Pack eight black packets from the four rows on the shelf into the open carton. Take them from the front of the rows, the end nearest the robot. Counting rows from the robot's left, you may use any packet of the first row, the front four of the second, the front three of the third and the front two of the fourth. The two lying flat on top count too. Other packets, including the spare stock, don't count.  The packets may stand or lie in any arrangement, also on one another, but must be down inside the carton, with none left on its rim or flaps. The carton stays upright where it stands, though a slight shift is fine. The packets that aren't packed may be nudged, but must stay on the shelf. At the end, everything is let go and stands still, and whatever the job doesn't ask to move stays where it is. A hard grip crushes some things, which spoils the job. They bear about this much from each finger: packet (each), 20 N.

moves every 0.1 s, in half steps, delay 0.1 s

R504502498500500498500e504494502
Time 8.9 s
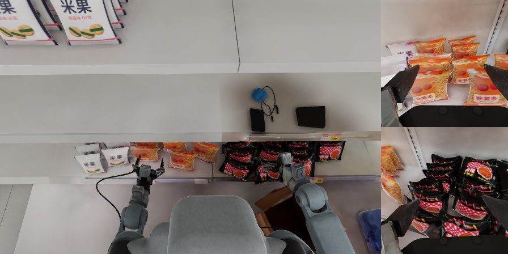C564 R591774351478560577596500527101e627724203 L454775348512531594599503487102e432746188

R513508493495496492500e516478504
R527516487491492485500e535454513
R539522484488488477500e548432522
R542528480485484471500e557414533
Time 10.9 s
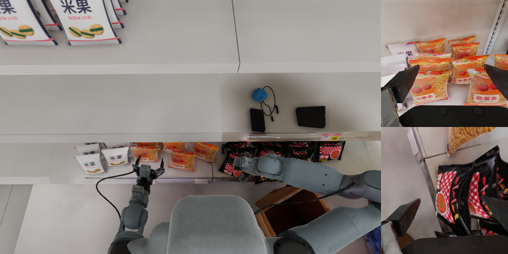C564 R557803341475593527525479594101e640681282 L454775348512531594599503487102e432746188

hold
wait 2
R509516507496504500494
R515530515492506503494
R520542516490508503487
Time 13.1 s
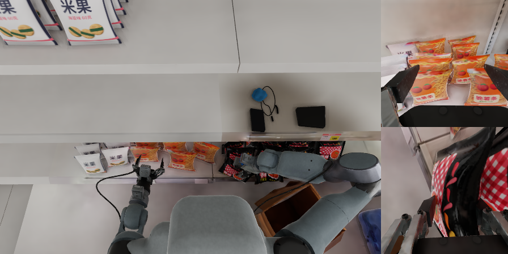C564 R560821343473595516531493595050e631682296 L454775348512531594599503487102e432746188

R500496500500500500494
R500490498500500500504
R502486498
R502484498
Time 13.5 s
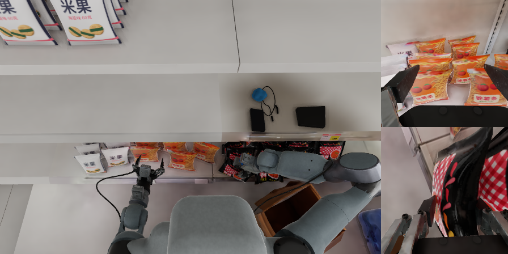C564 R560820343473595516531493595049e631681296 L454775348512531594599503487102e432746188

R500484496500500500504e500480500
R498482496e498478502
R498470496
R497456494502498502504
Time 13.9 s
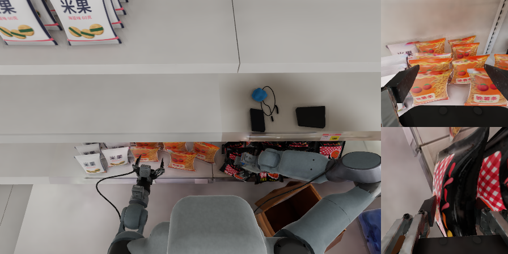C564 R560816343474595516531492595048e633677294 L454775348512531594599503487102e432746188

R504444496515490507500
R508438495525484510500
R511438493531482511500
R510438495535478511500
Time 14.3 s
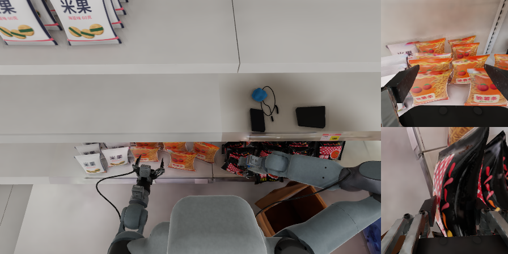C564 R562805343467590529521478595047e640674280 L454775348512531594599503487102e432746188

R523428488535478509500
R535414483535480509500
R552404473524488502500
R563400468514496497500
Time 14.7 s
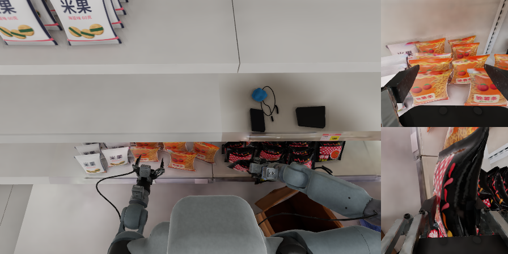C564 R572790339460582541507458590047e647681248 L454775348512531594599503487102e432746188

R568392472509502493500
R576392473507506489500
R579394468507504487500
R583400460505504486500
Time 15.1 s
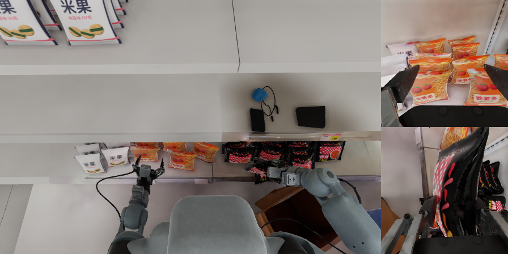C564 R587770331466583545505454589047e642699213 L454775348512531594599503487102e432746188

R583408446502500482500
R582414436502494480500
R577434421502486476500
R570448409502482474500
